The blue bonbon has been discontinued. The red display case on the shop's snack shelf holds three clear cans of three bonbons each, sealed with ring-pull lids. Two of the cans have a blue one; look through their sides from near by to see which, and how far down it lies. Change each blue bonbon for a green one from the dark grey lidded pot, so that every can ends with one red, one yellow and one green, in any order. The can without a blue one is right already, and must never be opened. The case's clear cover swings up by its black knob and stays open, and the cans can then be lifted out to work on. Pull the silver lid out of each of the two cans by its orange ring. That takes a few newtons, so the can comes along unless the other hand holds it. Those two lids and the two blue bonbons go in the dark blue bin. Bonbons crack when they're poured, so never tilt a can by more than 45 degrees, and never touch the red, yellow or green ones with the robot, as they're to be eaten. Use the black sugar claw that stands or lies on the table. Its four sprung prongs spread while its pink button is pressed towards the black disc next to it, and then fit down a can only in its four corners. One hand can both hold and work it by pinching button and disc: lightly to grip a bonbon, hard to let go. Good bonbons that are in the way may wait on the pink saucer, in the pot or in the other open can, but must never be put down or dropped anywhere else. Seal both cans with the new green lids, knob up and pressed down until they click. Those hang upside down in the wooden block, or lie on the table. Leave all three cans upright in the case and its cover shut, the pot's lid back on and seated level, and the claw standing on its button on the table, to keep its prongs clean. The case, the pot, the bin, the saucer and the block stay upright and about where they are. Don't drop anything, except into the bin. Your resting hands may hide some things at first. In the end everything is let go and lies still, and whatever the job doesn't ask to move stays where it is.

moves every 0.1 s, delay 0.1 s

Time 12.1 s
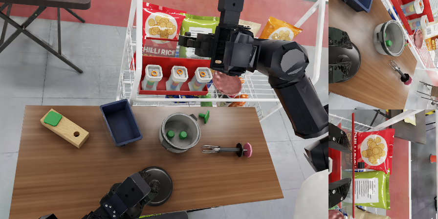C559 R554626380491567574599500512055e625602287 L535666282561560551566497425025e443603185

R500520485504500501500 L497463526500492499500
R501515488 L499471520501495499500
R500515488503500500500 L499471521501495499500
R501514489505500500500 L496470523499492500500
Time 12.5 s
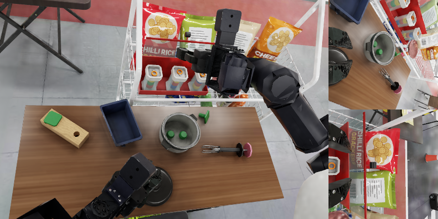C559 R555631375492562578599500511055e630607282 L534656289557562554572494431025e447609188

R500521483504500500500 L498461528500491499500
R500516488 L499468523501494499500
R499515488502499501500 L498468524501494499500e522523534
R501515489504500501500 L496468525500492499500e538529548
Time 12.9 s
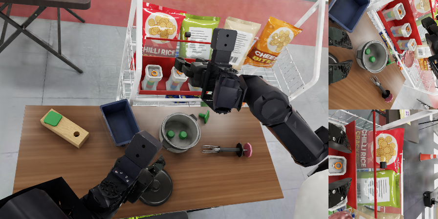C559 R555637371492559581599499510055e632611277 L533647295551564557578492438025e456619196

R501521484504500500500 L496462531500491498500
R499516487 L499469524501493498500
R500515488502500501500 L496471524499492499500e477485543
R501514489504501501500e503513481 L498470525497490499500e460472542
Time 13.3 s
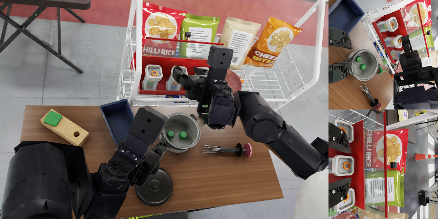C559 R555642367492554584600499510055e635615272 L531637303545566561585491447025e466627213

R501521483504500500500e504514478 L495473524496490500500
R499516487 L498481517498494500500
R500516487502500501500 L497480519498492500500e483477530
R501517487505501501500 L496477524496488500500e483472536
